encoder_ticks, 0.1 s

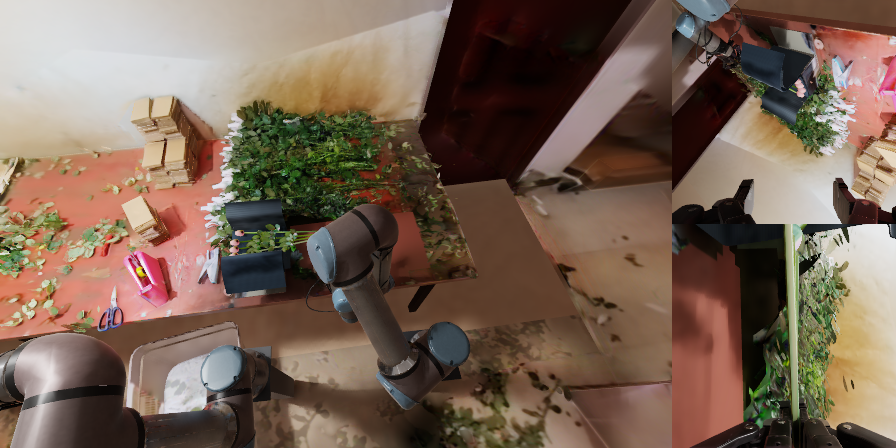R joints 120 -42 139 -260 -116 -259, 448 -26 107, 97 4 -26, 26 -3 97, 7. L joints 187 -78 84 -27 -139 128, 24 665 401, 82 -52 -23, 32 76 -57, 66. Camera -127 -3 1103, 52 -3 -85, -10 -100 -2
3419,1566,3625,-907,724,-902,7,4174,1163,2999,1736,470,3507,66

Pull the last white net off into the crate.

3420,1570,3624,-909,724,-904,0,4174,1163,2999,1736,470,3507,65
